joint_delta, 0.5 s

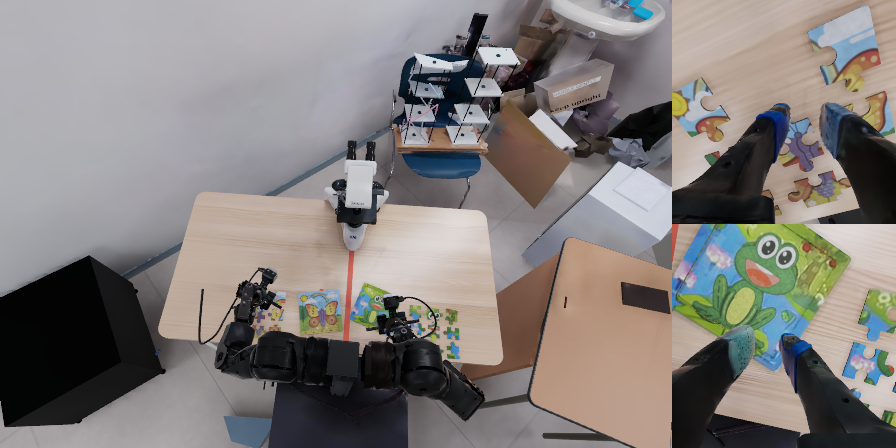R joints -17 42 -34 115 29 -29 -43, 197 -133 95, 49 11 -87, 23 -97 1, 20. L joints -2 -39 10 74 -32 -25 58, 243 288 41, 19 -7 -98, -41 -91 -1, 20. Camera -101 25 1319, 46 3 -89, 7 -100 1

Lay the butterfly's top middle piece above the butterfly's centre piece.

R500500500500500500500501 L368596740547596381528500
